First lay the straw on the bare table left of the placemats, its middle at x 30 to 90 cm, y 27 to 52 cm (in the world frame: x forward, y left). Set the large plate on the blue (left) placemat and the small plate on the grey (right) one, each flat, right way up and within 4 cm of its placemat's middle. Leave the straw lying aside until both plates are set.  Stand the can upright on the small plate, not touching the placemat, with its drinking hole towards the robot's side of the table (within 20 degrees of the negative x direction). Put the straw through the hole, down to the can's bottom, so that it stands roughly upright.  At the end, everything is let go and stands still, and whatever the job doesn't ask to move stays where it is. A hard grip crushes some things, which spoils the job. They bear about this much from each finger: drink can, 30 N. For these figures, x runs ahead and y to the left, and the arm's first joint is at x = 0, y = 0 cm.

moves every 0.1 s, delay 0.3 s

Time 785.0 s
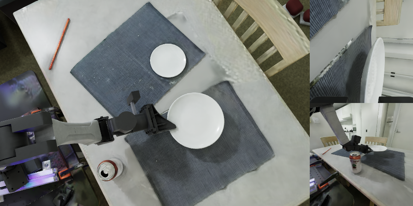C579 R514695269592530526529405508007

R500503500
R500504500
R500504499
R500504499
R500504500
R500503500
R500503500
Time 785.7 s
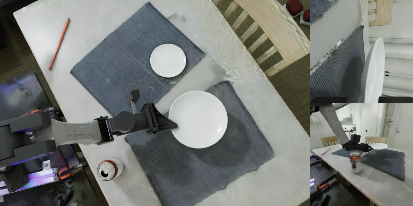C579 R515692270593526526525403507007

R500504500
R490497504501501498493
R480491507502502496493
R461490514503501495493
R448488522503500496493
R442483527504500495493
R442479527505500494493
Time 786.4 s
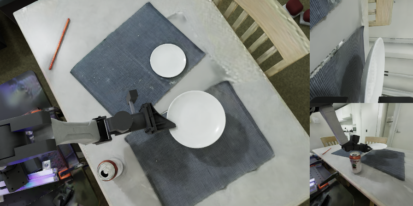C579 R512693270593525526524403508007

R443479524505501494493
R442483520505503495493
R441488517505503497493
R440493517504503498493
R442496517504502499493
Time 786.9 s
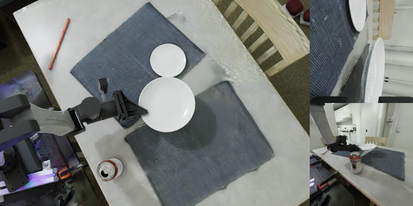C579 R487693283591526532524404510007

R445497517503502500493
R453503515502501502493
R460510512501500504493
R475524503498500508493
R484538495495501512493
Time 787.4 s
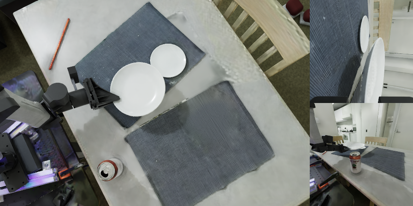C579 R463693296589526538523403512007

R491543489492502515493
R492549486489503518493
R496540489490503515493
R500527493493503510493
R501519494496502507493
